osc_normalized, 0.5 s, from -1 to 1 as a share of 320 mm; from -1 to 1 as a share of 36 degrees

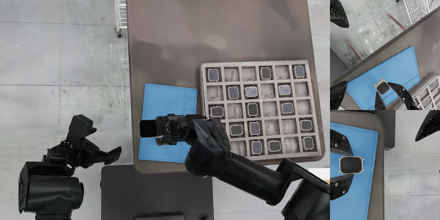R 319 79 -103, -1 25 -97, 100 5 0, 38. L 302 236 -91, 28 -51 -81, -57 -77 29, 99. Camera 281 190 843, 12 -15 -98, -2 -99 14

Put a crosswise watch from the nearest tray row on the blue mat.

[0.002, -0.005, -0.059, 0.000, -0.002, 0.002, 0.44, 0.000, 0.000, 0.000, 0.000, 0.000, 0.000, -1.00]
